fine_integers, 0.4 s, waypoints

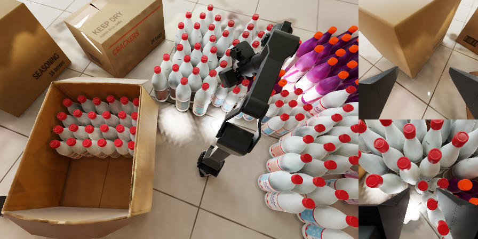R 292 -541 239, 43 19 -88, 35 -94 -3, 43. L 348 397 287, 76 0 -64, 0 -100 -1, 86. Camera -72 -260 757, 39 -8 -92, -18 -98 1
29205,-54057,23908,-28949,-5034,-7201,4343,34845,39723,28680,-28450,31,-13216,8569

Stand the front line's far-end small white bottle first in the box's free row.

30571,-53650,16362,-28818,-5113,-7222,4272,34845,39723,28680,-28450,31,-13216,8568
